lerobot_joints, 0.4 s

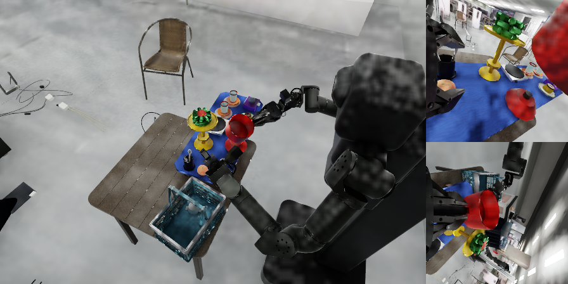R joints 21 -30 0 -143 -6 28 35, 387 -114 355, 64 72 -26, 76 -56 32, 21. L joints -19 31 -33 -93 -31 -2 -36, 548 79 233, 59 -63 -50, -64 1 -77, 82. Camera 228 750 1192, 26 -60 -75, -92 -39 0
{"right_j1.pos": 21.3, "right_j2.pos": -30.5, "right_j3.pos": 0.5, "right_j4.pos": -142.7, "right_j5.pos": -5.6, "right_j6.pos": 28.3, "right_j7.pos": 35.3, "right_grip.pos": 19, "left_j1.pos": -18.6, "left_j2.pos": 31.3, "left_j3.pos": -32.7, "left_j4.pos": -93.2, "left_j5.pos": -31.2, "left_j6.pos": -2.3, "left_j7.pos": -36.3, "left_grip.pos": 77}

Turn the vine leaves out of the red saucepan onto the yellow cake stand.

{"right_j1.pos": 20.2, "right_j2.pos": -21.6, "right_j3.pos": 4.9, "right_j4.pos": -141.4, "right_j5.pos": -8.9, "right_j6.pos": 41.5, "right_j7.pos": 29.5, "right_grip.pos": 0, "left_j1.pos": -15.6, "left_j2.pos": 30.2, "left_j3.pos": -29.1, "left_j4.pos": -96.6, "left_j5.pos": -21.2, "left_j6.pos": 10.1, "left_j7.pos": -41.5, "left_grip.pos": 77}
